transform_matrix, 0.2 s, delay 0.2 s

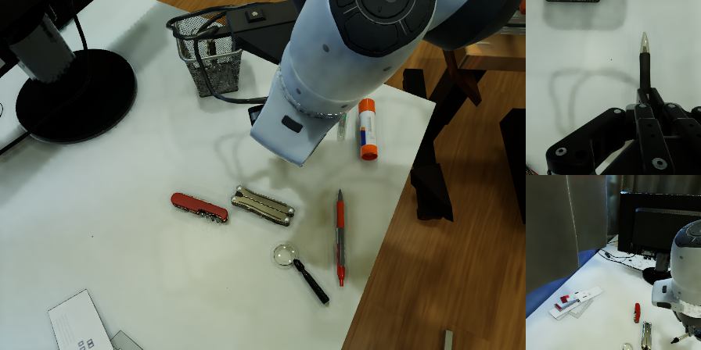R 469 -388 61, -37 -15 -92, -33 94 -2, 8. Camera 811 -398 544, -46 -4 -89, -8 100 0
matrix: -0.868 -0.331 -0.370 0.469 -0.298 0.943 -0.145 -0.388 0.397 -0.016 -0.918 0.061; gripper: 0.008

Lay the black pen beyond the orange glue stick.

matrix: -0.912 -0.054 -0.406 0.440 -0.048 0.999 -0.026 -0.350 0.406 -0.004 -0.914 0.053; gripper: 0.000
